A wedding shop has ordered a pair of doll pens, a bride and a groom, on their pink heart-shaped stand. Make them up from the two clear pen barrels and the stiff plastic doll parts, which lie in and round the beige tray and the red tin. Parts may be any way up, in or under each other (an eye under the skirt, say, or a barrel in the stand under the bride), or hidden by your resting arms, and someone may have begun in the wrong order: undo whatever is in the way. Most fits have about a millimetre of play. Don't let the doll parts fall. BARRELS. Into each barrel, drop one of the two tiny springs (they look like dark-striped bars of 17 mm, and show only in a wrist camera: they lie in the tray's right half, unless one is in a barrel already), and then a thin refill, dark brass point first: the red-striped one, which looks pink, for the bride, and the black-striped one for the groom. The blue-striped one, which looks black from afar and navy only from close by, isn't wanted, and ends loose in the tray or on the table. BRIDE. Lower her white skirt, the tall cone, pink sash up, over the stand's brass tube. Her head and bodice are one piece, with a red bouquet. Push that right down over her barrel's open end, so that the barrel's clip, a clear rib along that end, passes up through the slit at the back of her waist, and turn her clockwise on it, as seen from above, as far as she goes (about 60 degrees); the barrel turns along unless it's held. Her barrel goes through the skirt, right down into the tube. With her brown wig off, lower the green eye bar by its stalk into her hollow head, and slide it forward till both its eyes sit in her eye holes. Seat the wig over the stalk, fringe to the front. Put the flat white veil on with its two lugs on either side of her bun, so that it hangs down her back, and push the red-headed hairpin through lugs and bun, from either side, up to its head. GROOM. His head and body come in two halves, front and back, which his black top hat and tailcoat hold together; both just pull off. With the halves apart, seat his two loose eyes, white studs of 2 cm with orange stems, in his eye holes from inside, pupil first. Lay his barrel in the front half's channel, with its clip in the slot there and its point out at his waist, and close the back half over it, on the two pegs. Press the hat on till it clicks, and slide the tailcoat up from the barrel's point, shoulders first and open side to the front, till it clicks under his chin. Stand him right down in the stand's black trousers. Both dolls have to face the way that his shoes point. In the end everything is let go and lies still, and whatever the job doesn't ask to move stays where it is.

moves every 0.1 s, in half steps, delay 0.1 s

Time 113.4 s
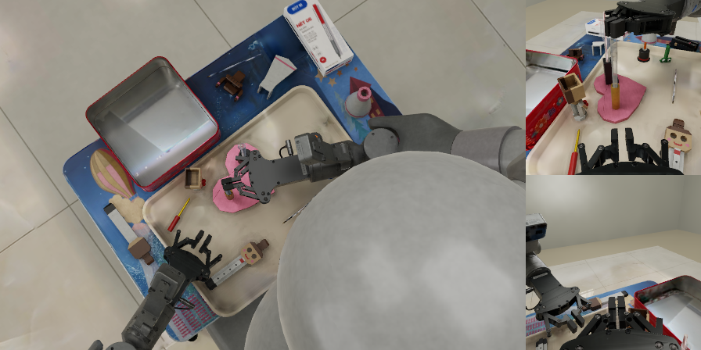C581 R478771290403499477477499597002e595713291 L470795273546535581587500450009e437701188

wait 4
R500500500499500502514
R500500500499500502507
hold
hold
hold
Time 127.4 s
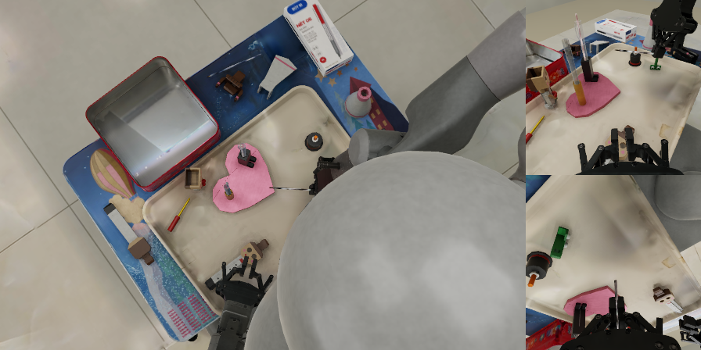C581 R518789291470595492498491400001e595682332 L491794262524534591597500475009e447702176

R496468500484532511500
R498470499482532510500
R497470501481532512500
R498468499479530511500
R498468499480530509500
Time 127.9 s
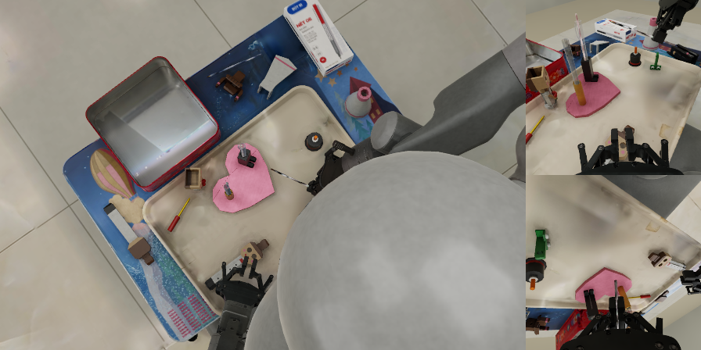C581 R517781291457590487471473408001e605677329 L491794262524534591597500475009e447702176

R496468500482532510500
R497468498482532510500
R498470499479530511500
R498468499478530510500
R499470502479530508500
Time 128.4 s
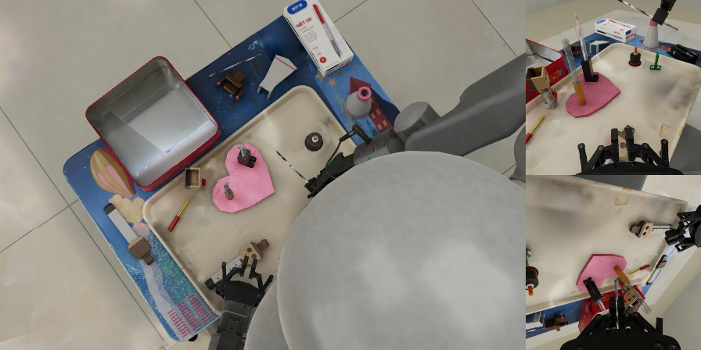C581 R515773291445582485450454426001e613672326 L491794262524534591597500475009e447702176

R497468498478526510500
R497468498475526510500
R497468501473526509500
R497468501472524506500
R497468501472524506500
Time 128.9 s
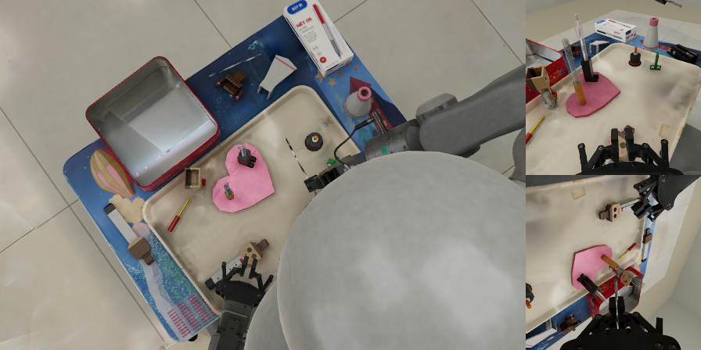C581 R514765290435574482440435454001e618667324 L491794262524534591597500475009e447702176

R494468501473524509500
R496470500473524509500
R497470501474524507500
R496470500471524508500
R494470499471522508500
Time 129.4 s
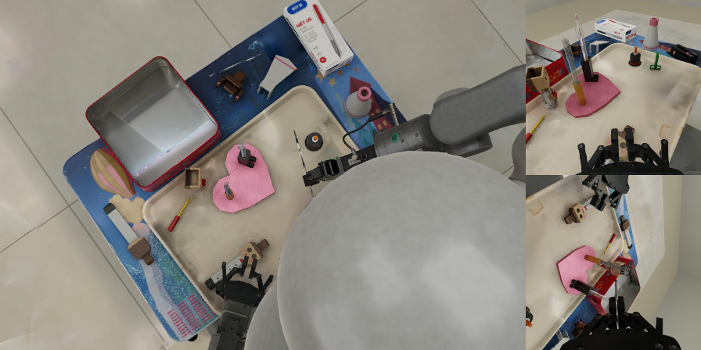C581 R512757290425563480438422487001e622664322 L491794262524534591597500475009e447702176

R491478499471520508500
R486482500470520507500
R478490501468518506500
R472494496469516509500e496528495
R471498498469516509500e492534495
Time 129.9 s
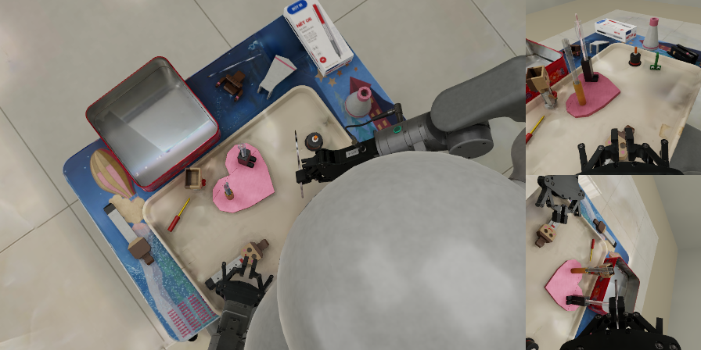C581 R508753291417552479444419520001e622665321 L491794262524534591597500475009e447702176

R472500496465518507500
R469498497465516507500
R467496496467514508500
R468496499466514509500
R469496497464512508500
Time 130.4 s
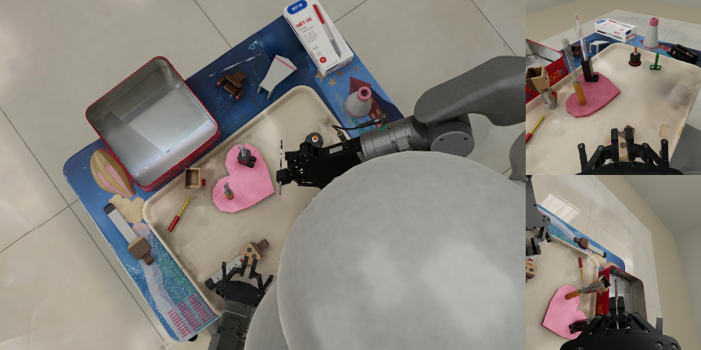C581 R501752290411540478455428553001e619673321 L491794262524534591597500475009e447702176

R471498498465510507500
R468496499465510507500
R468498499464510508500
R468498499464510508500
R469498500464508508500
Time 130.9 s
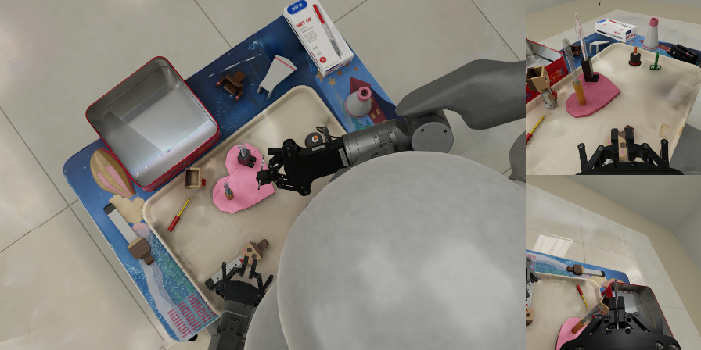C581 R493752290406526476466447578001e613681321 L491794262524534591597500475009e447702176

R471496498464508508500
R469498500465506507500
R469498497462504507500
R479496499478504505500e489524488
R484496499483502504500e491520487
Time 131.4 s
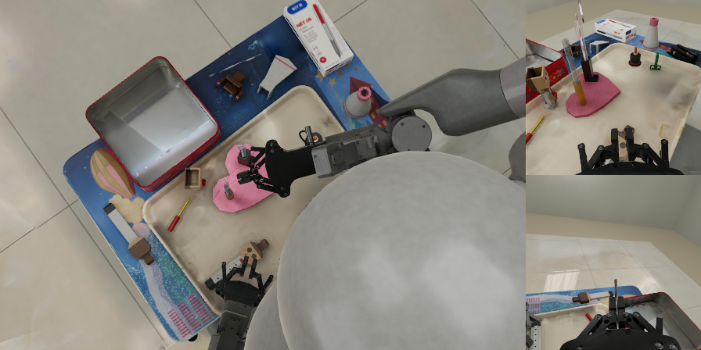C581 R485752290404513476473473593001e607689319 L491794262524534591597500475009e447702176

R482496498478502505500
R479496499478502505500
R488498500486500503500
R491498499489500503500
R486496500483502504500
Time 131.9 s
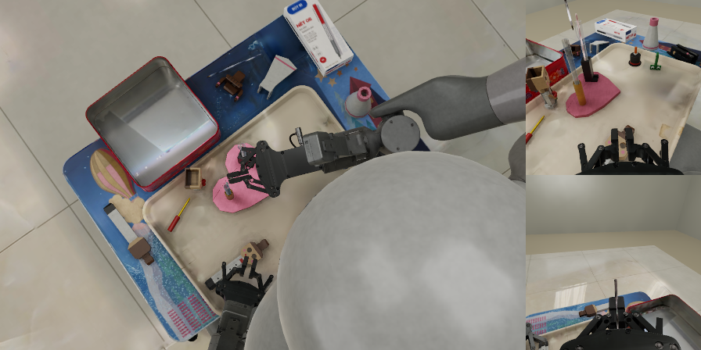C581 R482752290403507476475487596001e604694318 L491794262524534591597500475009e447702176

R485494498481502504500
R485496498483500504500
R489496498489500503500
R496496500
hold
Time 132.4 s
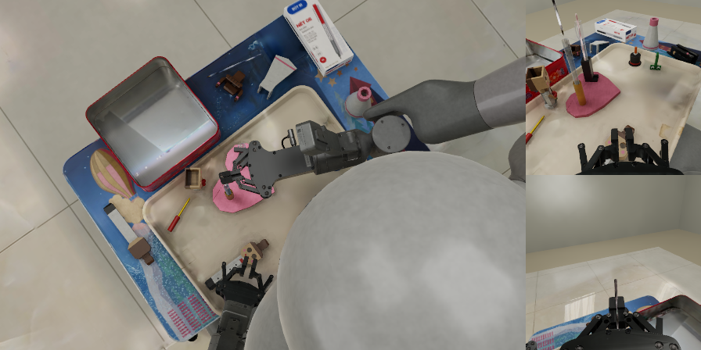C581 R479752290403502477477499597001e601697317 L491794262524534591597500475009e447702176

hold
R500496500
R500496500
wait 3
R501502503
R501508506498500503500
R501512506
R500514500
R501512498
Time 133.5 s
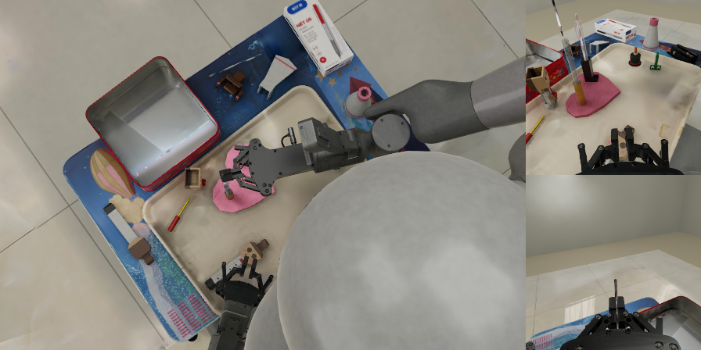C581 R479752291403499477477500597001e599698316 L491794262524534591597500475009e447702176

R501512498
R501528498
R499542497
R499548497
R499544497
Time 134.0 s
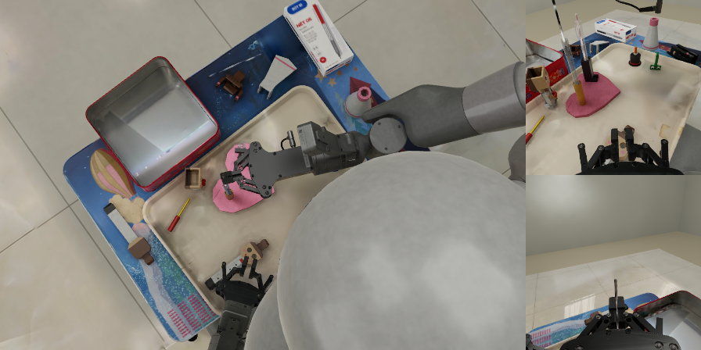C581 R479759291403499476476500597001e597701314 L491794262524534591597500475009e447702176

R501532498
R501526498
R501524498e496516481
R499522497e499514478
R500518500
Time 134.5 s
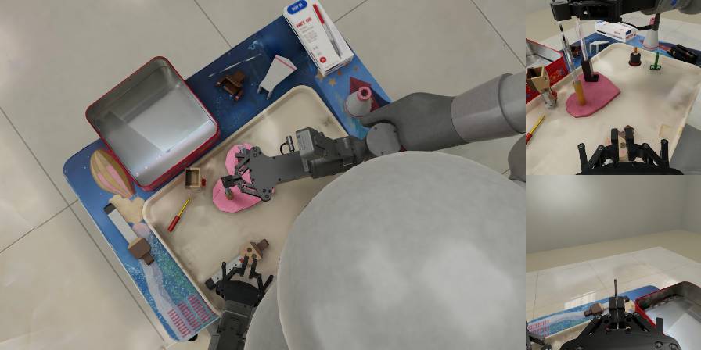C581 R479766290403499476476500597001e593705311 L491794262524534591597500475009e447702176

R500514500
R500512500
R499512502
R500514500
R500508500
